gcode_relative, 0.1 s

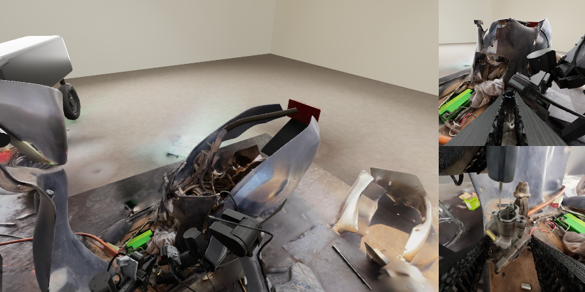R 310 58 55, 24 92 -31, 97 -26 -2, 66. L 309 67 158, 49 -87 -10, -87 -49 5, 14. Camera -206 107 920, 72 -44 -54, -52 -85 0

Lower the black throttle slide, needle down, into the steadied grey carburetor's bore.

T1 G91 G1 X0.0 Y0.0 Z0.0 A0.0 B0.0 C0.0 S60.7
T2 G91 G1 X-0.4 Y0.5 Z-1.7 A-0.2 B-0.3 C0.1 S8.2
